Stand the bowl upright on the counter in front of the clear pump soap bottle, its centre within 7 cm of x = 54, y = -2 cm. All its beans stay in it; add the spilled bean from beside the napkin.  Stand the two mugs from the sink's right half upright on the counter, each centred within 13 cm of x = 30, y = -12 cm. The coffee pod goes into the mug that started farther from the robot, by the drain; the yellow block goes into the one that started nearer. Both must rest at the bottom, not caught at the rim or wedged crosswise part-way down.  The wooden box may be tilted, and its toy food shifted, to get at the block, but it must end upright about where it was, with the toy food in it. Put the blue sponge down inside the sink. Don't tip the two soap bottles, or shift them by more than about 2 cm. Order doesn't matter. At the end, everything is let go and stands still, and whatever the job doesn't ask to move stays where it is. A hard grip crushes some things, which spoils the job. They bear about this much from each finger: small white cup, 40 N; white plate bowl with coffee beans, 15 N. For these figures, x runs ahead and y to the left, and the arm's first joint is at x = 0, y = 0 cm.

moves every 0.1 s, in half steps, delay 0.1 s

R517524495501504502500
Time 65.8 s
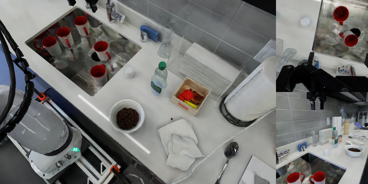C563 R454616389514599508411509546088e405544270

R532548489499508502500
R546566486499510504500
R558578485499514504495
R562582484499514504495
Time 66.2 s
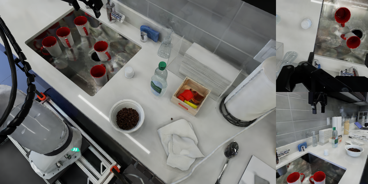C563 R458624387512599507413508549087e406543272

R562582484499514504500
R549560489501512502500
R547560490501512502500
R549564489501512502500
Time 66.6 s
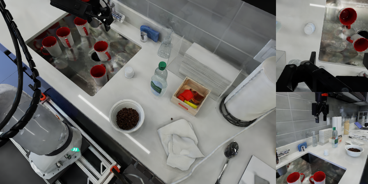C563 R465635385510599505416505554083e408542276

R554572486499514502500
R546560488499512502500
R548564487499514502494
R551568489499516502494
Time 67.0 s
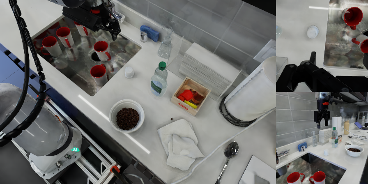C563 R471645383508600504419504559082e411541281

R554576486499518502495
R546562488498514501500
R547566490499516502500
R547570490499518502500
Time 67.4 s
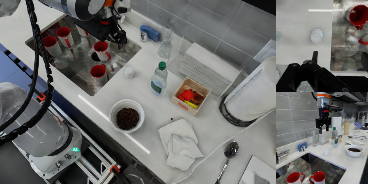C563 R477655381505600503424502565077e416540287

R551578489497520503500
R543564489497516503500
R543570491497518503492
R543574491497520505492
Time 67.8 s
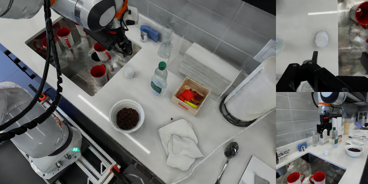C563 R482665379502600501429501571075e422540294

R544578493497522505493
R540568494497518503500
R532562498499512502500
R527554501498508501500
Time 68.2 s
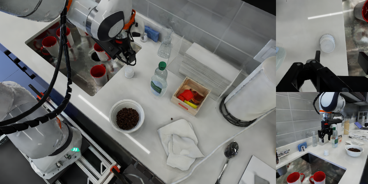C563 R485676377499600500436500577068e429540300

R524546504
R524538504
R522532505
R521526503
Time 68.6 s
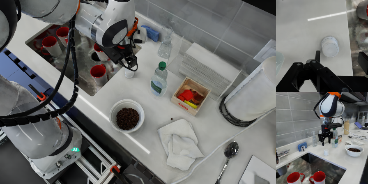C563 R487683377499600500437499577068e434542305

R521522503
R521518503
R521518503
R521518501
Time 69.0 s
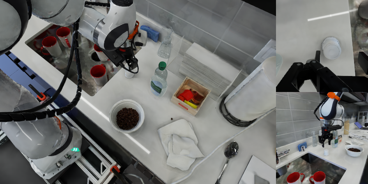C563 R487686377499600500437499578068e436542307

R519514501
R517508502
R517502502
R515498502
